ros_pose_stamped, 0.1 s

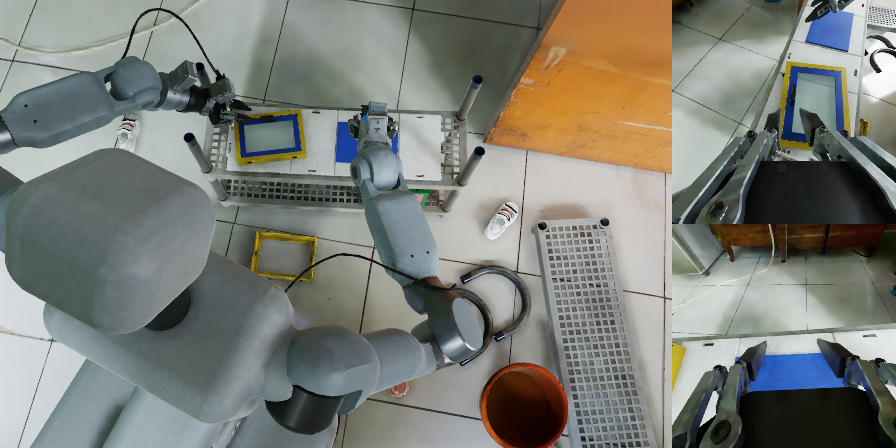R 623 -27 276, 68 31 -67, 41 -91 -1, 72. L 474 232 314, 45 -50 -74, -74 -67 1, 26. Camera 1 -248 1521, 26 13 -96, 46 -89 0
right_pose: {position: {x: 0.6232, y: -0.0267, z: 0.2758}, orientation: {x: -0.893, y: -0.190, z: -0.399, w: 0.090}}
right_gripper: {position: 0.0717}
left_pose: {position: {x: 0.4745, y: 0.2319, z: 0.3144}, orientation: {x: 0.854, y: -0.376, z: 0.327, w: 0.148}}
left_gripper: {position: 0.0261}

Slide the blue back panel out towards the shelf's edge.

right_pose: {position: {x: 0.6275, y: -0.0272, z: 0.2714}, orientation: {x: -0.893, y: -0.192, z: -0.399, w: 0.087}}
right_gripper: {position: 0.0710}
left_pose: {position: {x: 0.4750, y: 0.2324, z: 0.3147}, orientation: {x: 0.854, y: -0.376, z: 0.327, w: 0.147}}
left_gripper: {position: 0.0255}
